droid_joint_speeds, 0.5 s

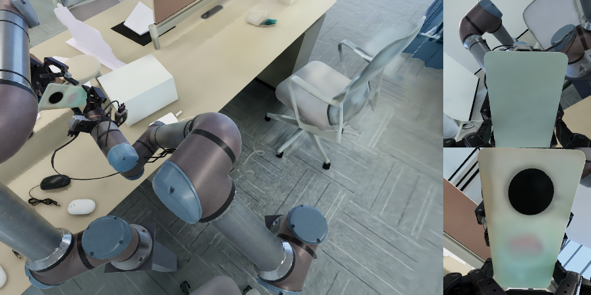R joints 145 -48 91 -224 -108 141, 430 410 337, 80 59 3, 45 -64 63, 81. L joints 111 -71 71 -39 -126 21, 408 419 363, -37 -77 -52, -46 64 -61, 88. Camera -144 -29 928, 51 -3 -86, -6 -100 0

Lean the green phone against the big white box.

[0.00, 0.00, 0.00, 0.00, 0.00, 0.00, 0.54, 0.06, 0.16, -0.54, 0.41, 0.05, 0.05, 0.00]
